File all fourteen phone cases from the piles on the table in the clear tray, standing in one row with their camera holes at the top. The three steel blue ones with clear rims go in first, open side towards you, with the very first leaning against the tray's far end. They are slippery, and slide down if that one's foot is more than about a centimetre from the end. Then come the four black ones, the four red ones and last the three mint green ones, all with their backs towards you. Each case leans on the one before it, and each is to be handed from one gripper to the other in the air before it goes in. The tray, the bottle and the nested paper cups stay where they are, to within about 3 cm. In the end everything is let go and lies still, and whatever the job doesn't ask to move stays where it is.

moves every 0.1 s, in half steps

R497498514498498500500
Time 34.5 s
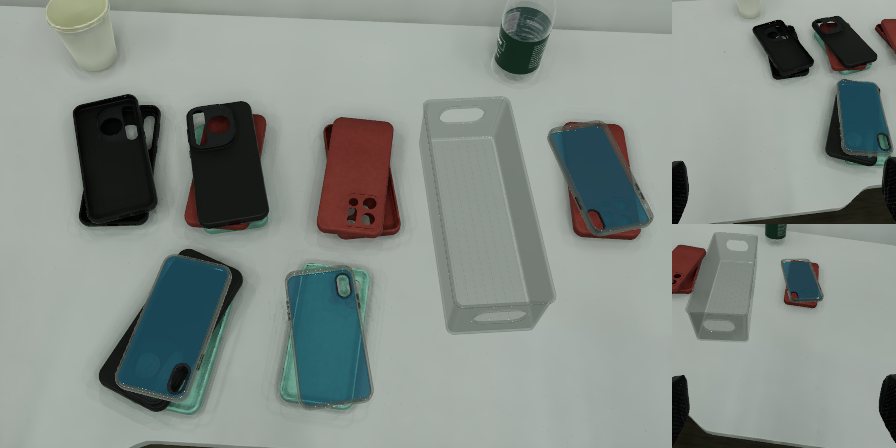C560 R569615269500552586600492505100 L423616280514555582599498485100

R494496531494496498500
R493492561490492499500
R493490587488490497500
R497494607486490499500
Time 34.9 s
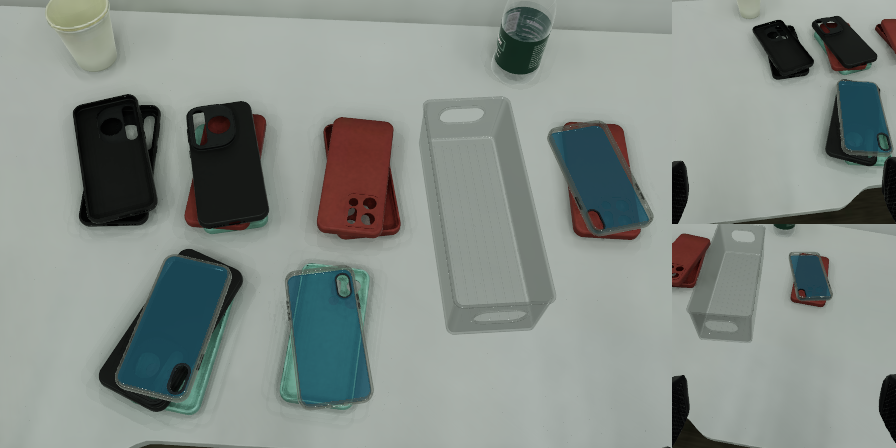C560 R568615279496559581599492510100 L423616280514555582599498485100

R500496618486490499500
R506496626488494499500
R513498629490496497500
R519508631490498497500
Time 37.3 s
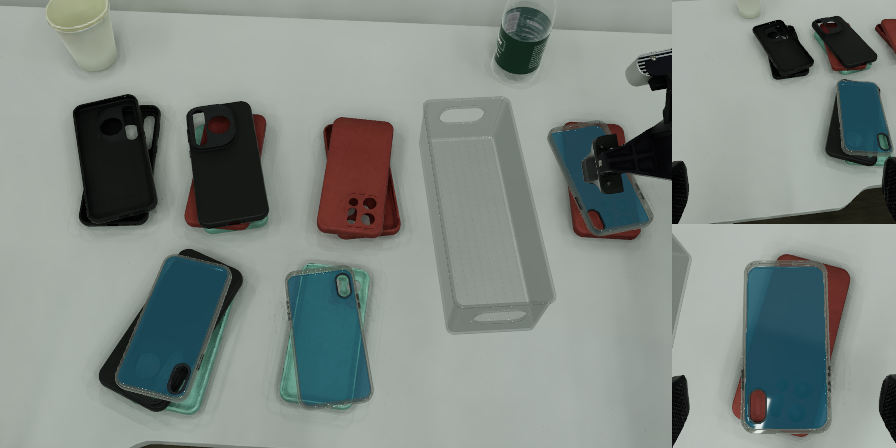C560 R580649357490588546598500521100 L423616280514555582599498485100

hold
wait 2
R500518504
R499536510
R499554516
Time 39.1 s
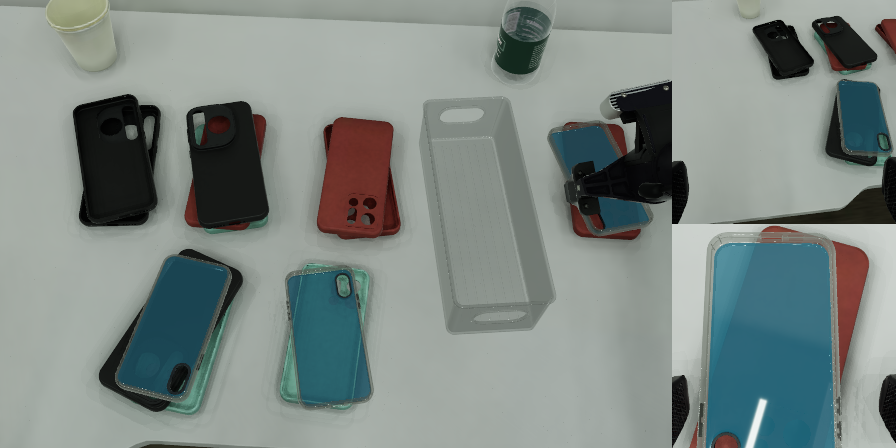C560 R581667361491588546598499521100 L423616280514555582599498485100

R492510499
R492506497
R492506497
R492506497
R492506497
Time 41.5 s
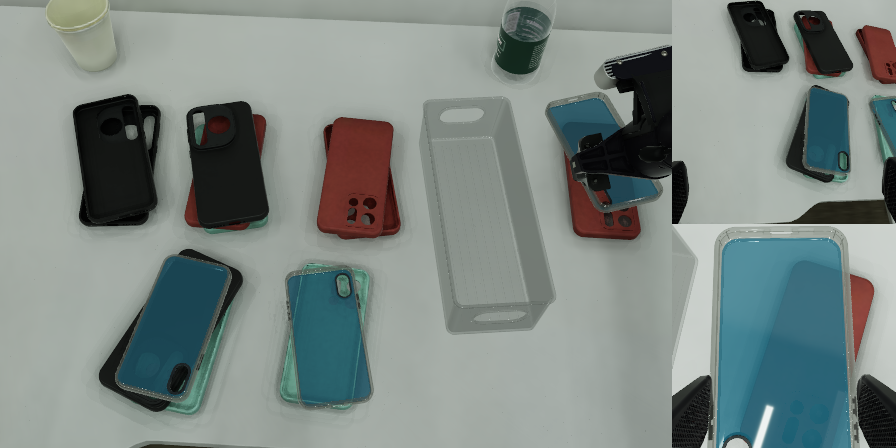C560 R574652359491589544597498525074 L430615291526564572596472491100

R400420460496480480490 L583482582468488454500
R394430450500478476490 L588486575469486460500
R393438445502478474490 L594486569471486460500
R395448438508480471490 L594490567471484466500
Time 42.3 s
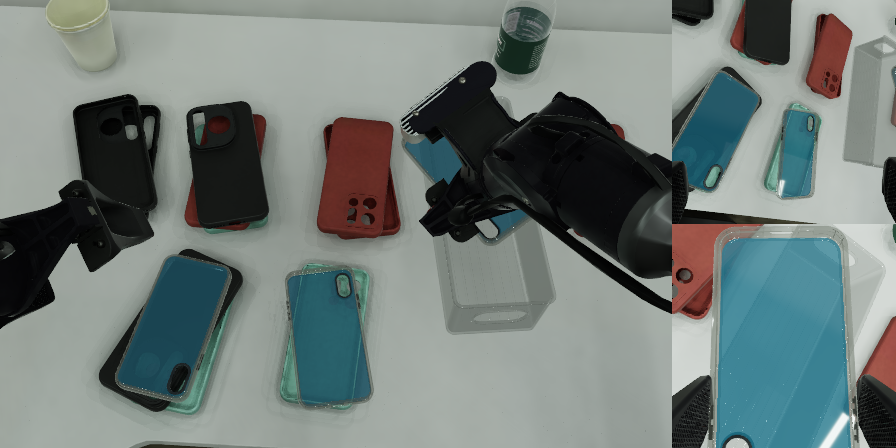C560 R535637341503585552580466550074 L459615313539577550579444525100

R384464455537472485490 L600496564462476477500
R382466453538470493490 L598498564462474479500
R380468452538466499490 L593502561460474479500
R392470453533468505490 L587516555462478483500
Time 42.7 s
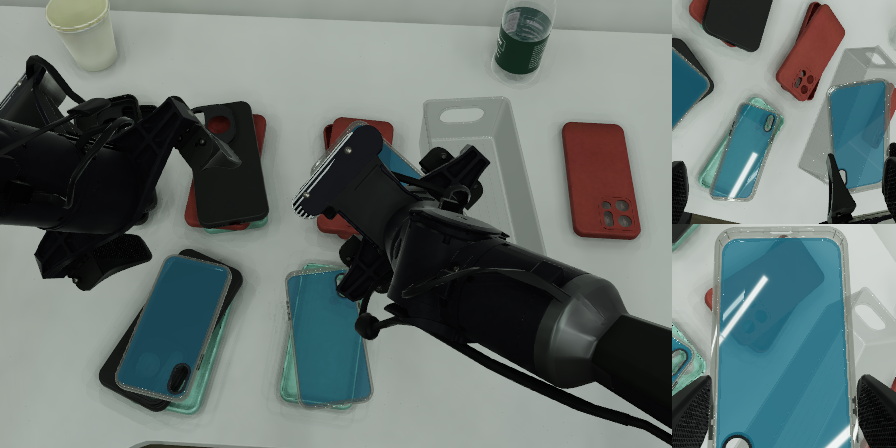C560 R514635332496574567566452557074 L475616325542582540567443547100

R402474452527470508490 L584528551463480485500
R427476462521478508490 L570542540473486490500
R445478470515484507490 L557550529481490493500
R471480486510492505490 L542546519492496497500
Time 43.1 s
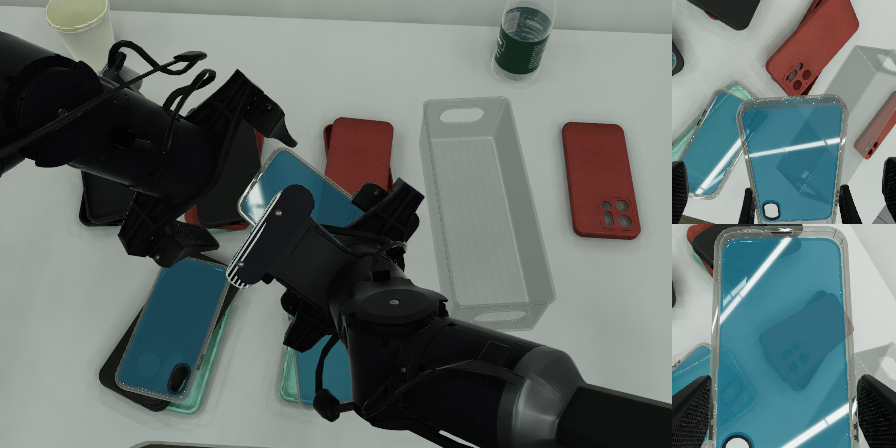C560 R502634325484568572559448562074 L484624331542586531561449561100

R490482497506496503490 L534538519
R500484504504500504490 L528528518
R502484504 L523526514
R502484506 L517518507
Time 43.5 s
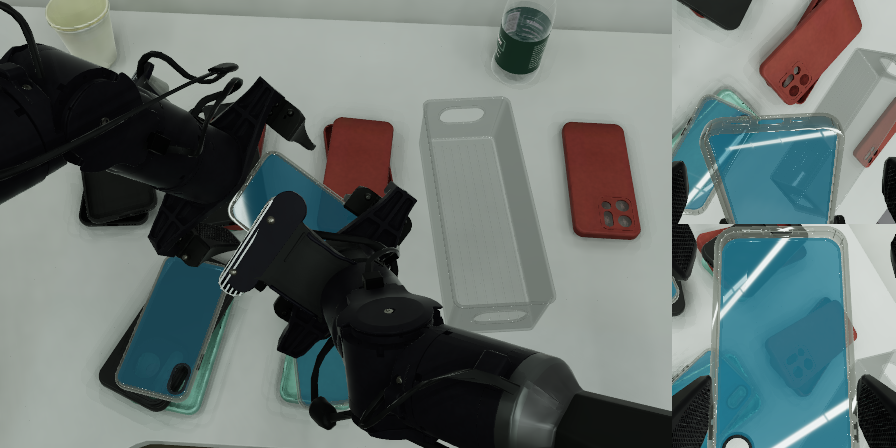C560 R500633325483567572559448562074 L488628334542585531559448561100

R502484506 L512510501
R502488506 L508506497
R502490504 L508504497
R502494504 L508506497
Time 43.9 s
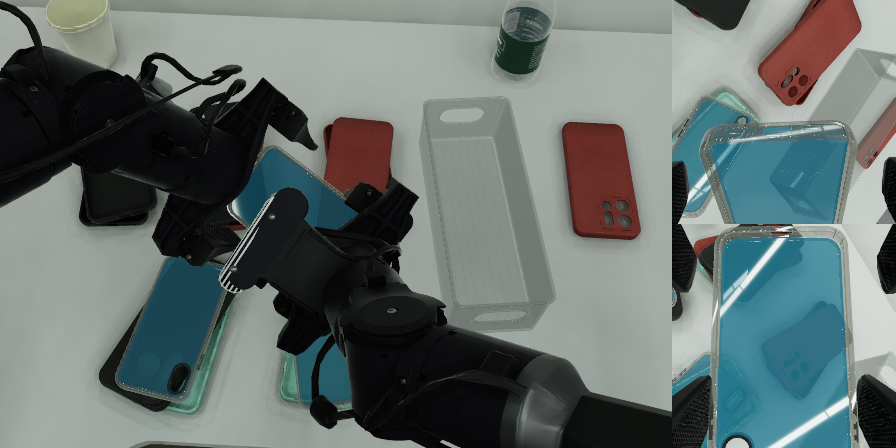C560 R500632325482566573559448562074 L488629334543585531559448561100

R502496504 L508504497
R502498502 L506504498
L504502498
hold
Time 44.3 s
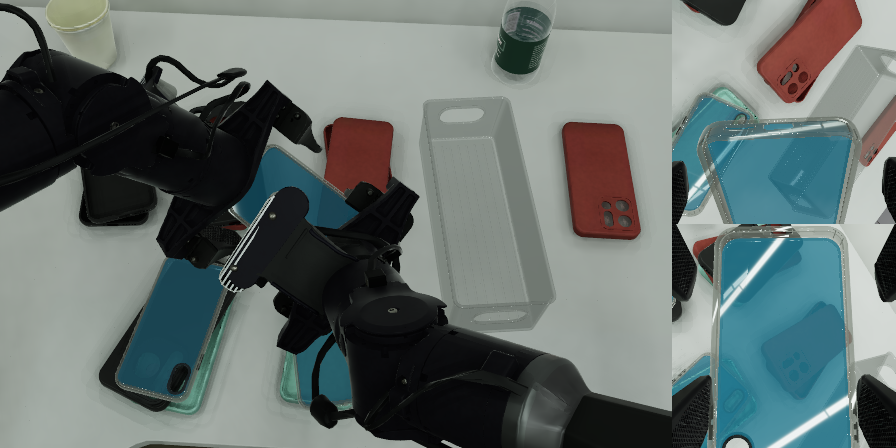C560 R500632325482566573559448561074 L489629334543585531559448561100

hold
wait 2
L500500500498500500464
L500500500498500500464
L498500500500500500478
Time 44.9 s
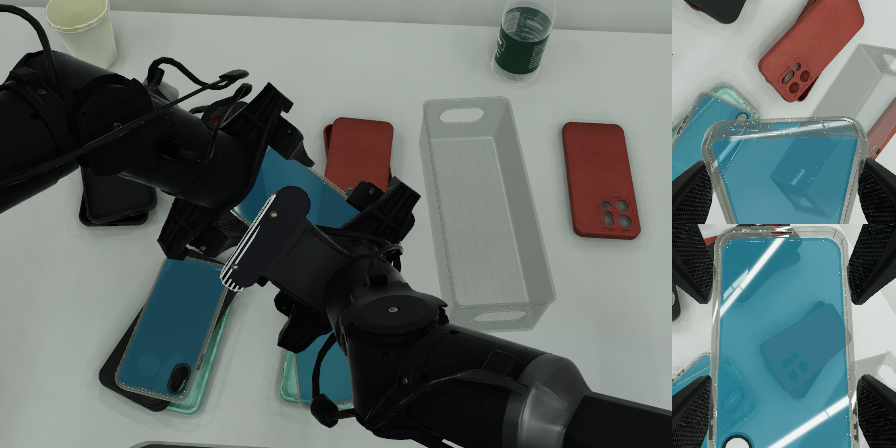C560 R501632325482566573560448561074 L489630334543585530559448561074

L498498502500500500490
L498498502500500500490
L498498502500500500490
R500500500500500500526
R500500500500500500526
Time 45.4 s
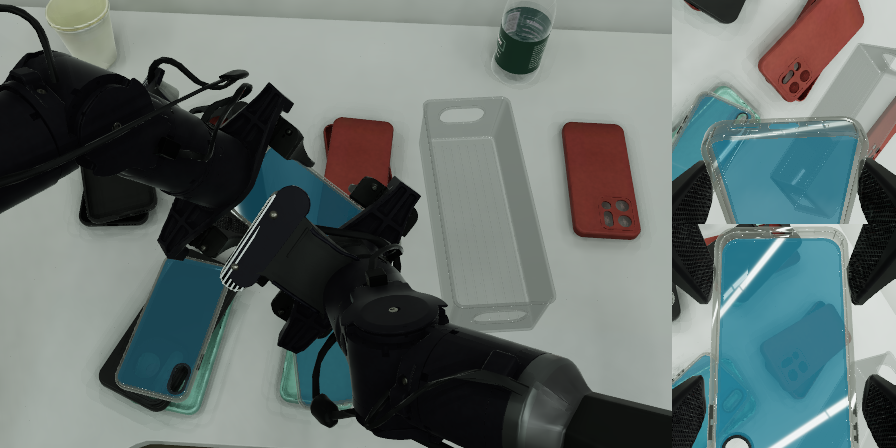C560 R501632325482566573560448561090 L489630334543585530560448561074

R504488496500500500517
R507478491
R522462498
R539450505
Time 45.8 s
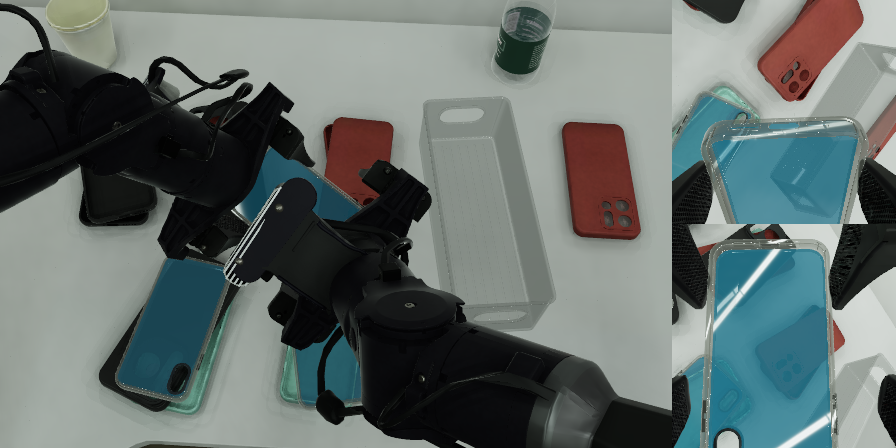C560 R501628325481565574560448561099 L489630334543585530560448561074

R556444522500504498500 L502502498502492494490
R567442533500508500500 L504506496501486488490
R567448539493522509500 L507508493504470474490
R565452539486532519500 L513504491507460459490
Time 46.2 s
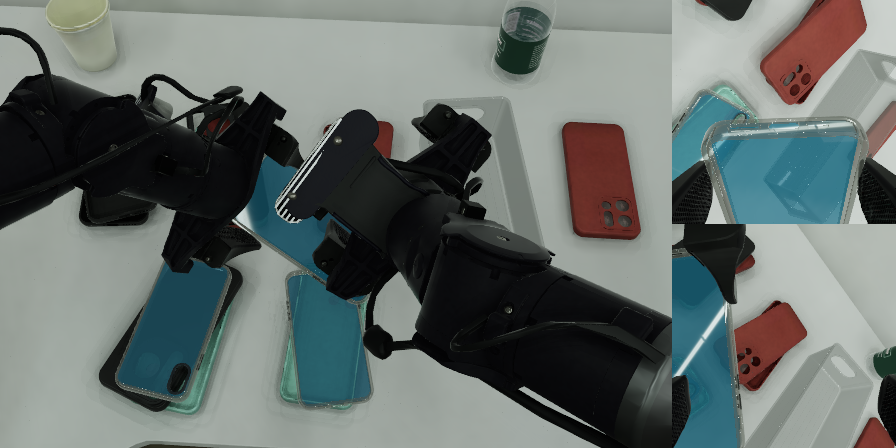C560 R513616331485565575566450556099 L489632333546582534550444566074

R553466530480540526500 L523494492508452447490
R540478521476542530500 L530488496509450441490
R525490512473544532500 L532478501509448439490
R519500509471544533500 L531470506509448437490
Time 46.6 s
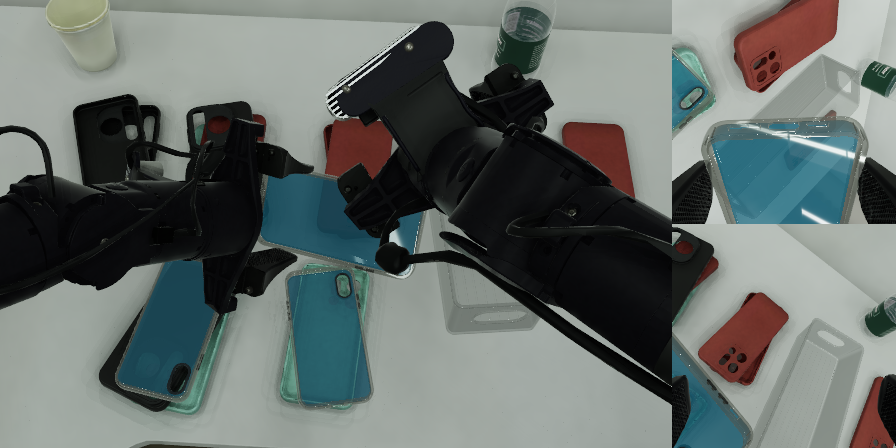C560 R519610335490569571583466544099 L493633332555568549518434572074

R510512505467544533500 L529462512509448437490
R506516502467542535500 L525458516509448437490
R502518498465540537500 L522458522511446439490
R498518498465540539500 L518466525509446441490
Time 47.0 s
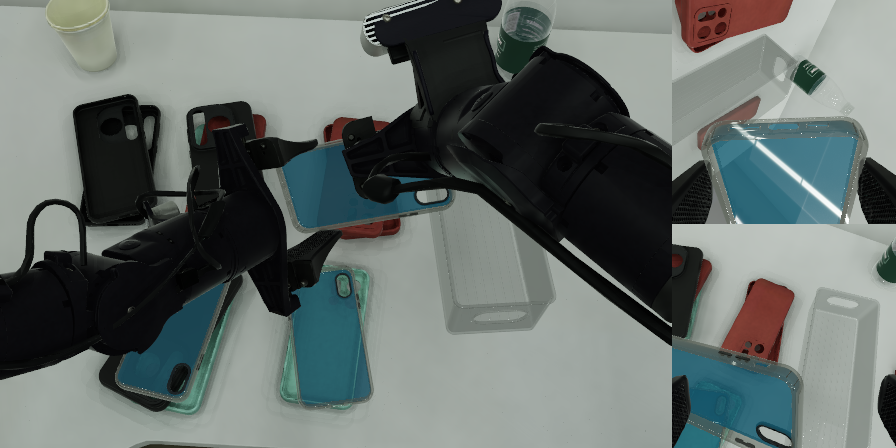C560 R521609336492579560597493523099 L499627334557543570469432567074

R494520498465538539500 L514476523510442445490
R492520499465536541500 L512482521510440449490
R488518501467534543500 L509490511511440457490
R486516503468532545500 L508494505513442463490
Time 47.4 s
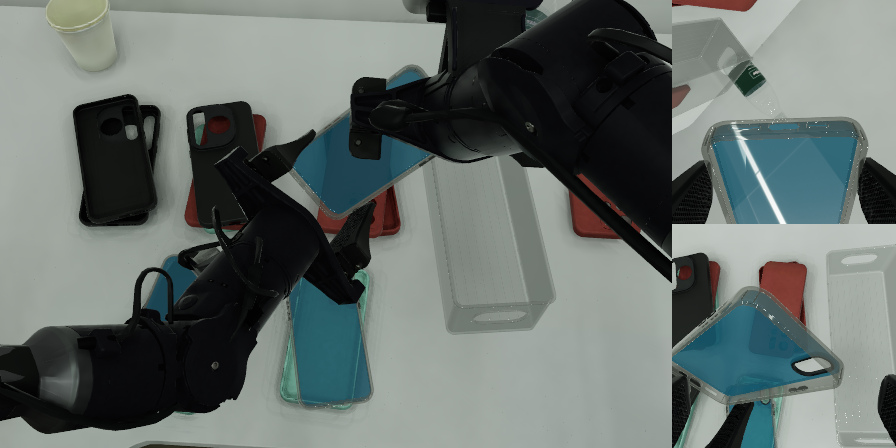C560 R520610336484585549598518501099 L503626337540527588434442548074

R487512507470530547500 L506496498512454473490
R487508511472530548500 L501500492509464481490
R485500513474528546500 L498496494505478490490
R485494515476528546500 L496494496505488494490
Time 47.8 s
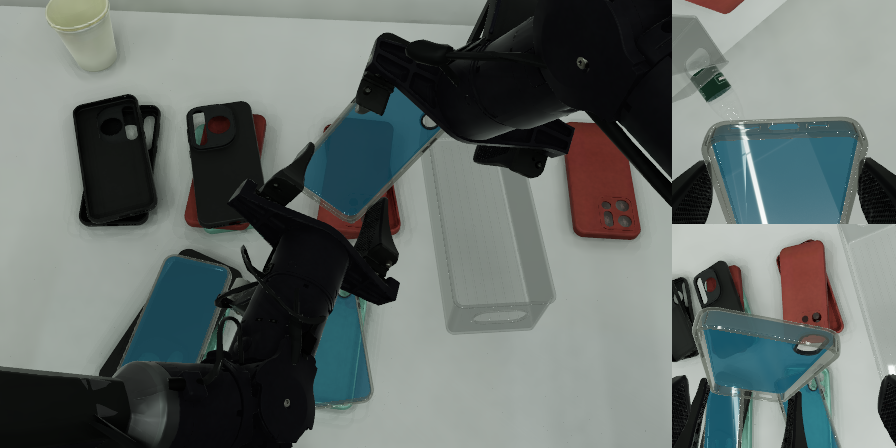C560 R519609338470585542589541480099 L504627337525521594421448533074

R485494517481520536500 L498492498504496498490
R485496517484514525500 L500492498
R483510515489506515500 L500492496
R483524513493502507500 L500492496
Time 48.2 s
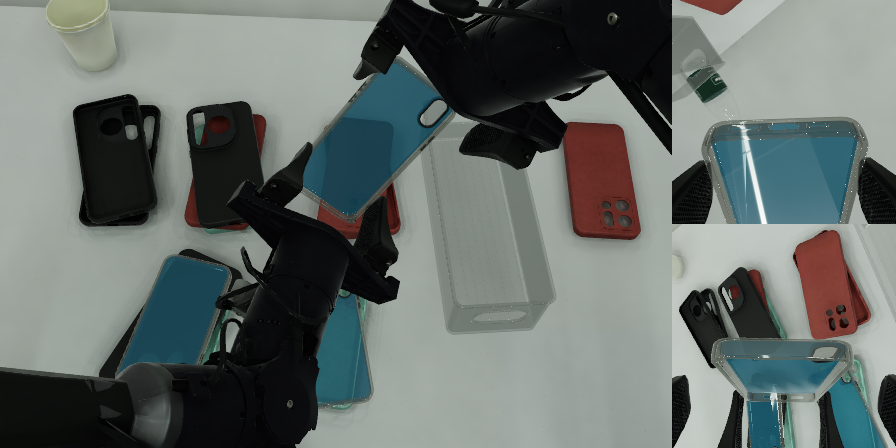C560 R518607340462583540581551470099 L504627337524521595421448532074

R485526509494500502500 L500492498
R489518509 L500494498
R491512507 L500496498
R490508505
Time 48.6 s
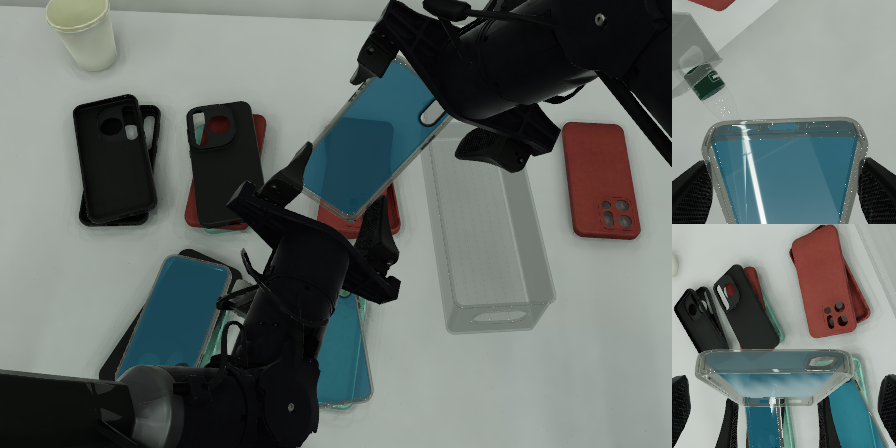C560 R517609341462584539581550469099 L504626337524520595421448531074

R490508505
R490508505
R492508505
R494504502
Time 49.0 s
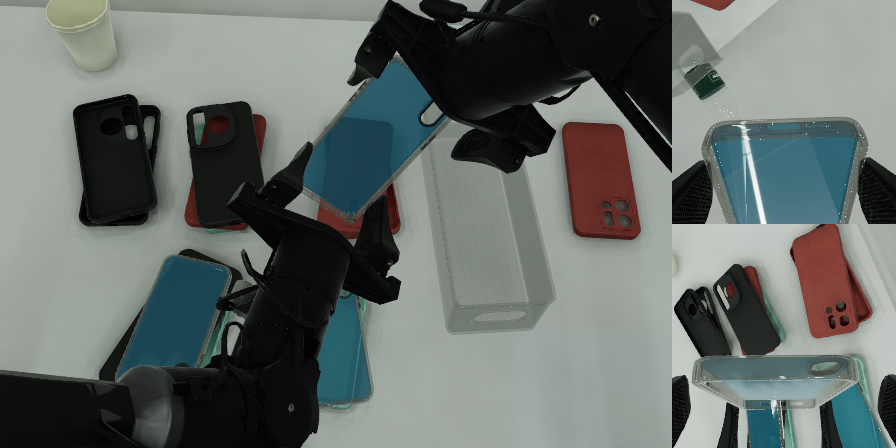C560 R517610341462584538580551468099 L504626336524520595421448531074

R496502500
hold
hold
hold
R500502500500500500465
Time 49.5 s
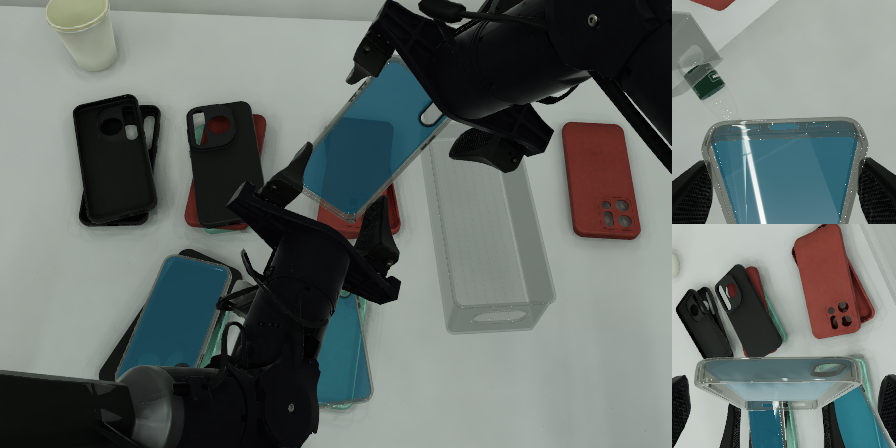C560 R516610342461584538580551468092 L504626336524520595421448531074

R500502500500500500465
R500502500500500500479
R502502498500500500490
R500502498500500500490
R500502498500500500490
